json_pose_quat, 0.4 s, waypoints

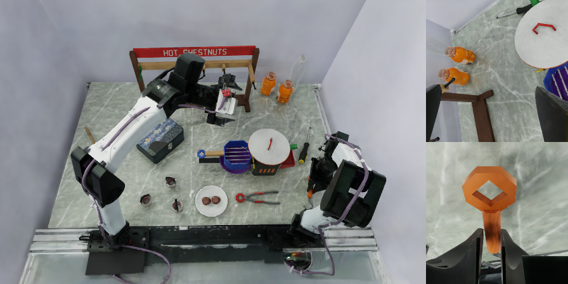R 171 -393 41, 1 0 -100, -36 -93 0, 13. L 320 -79 354, 3 -93 -36, -77 21 -60, 88. Camera -175 17 953, 52 -4 -85, -2 -100 3
{"right": {"position": [0.171, -0.393, 0.041], "rotation": [0.000, -0.983, 0.183, -0.005], "gripper": 0.013}, "left": {"position": [0.320, -0.079, 0.354], "rotation": [0.229, 0.361, -0.742, 0.517], "gripper": 0.088}}

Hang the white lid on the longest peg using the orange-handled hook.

{"right": {"position": [0.172, -0.393, 0.051], "rotation": [0.000, -0.983, 0.183, -0.003], "gripper": 0.000}, "left": {"rotation": [0.228, 0.361, -0.742, 0.517]}}
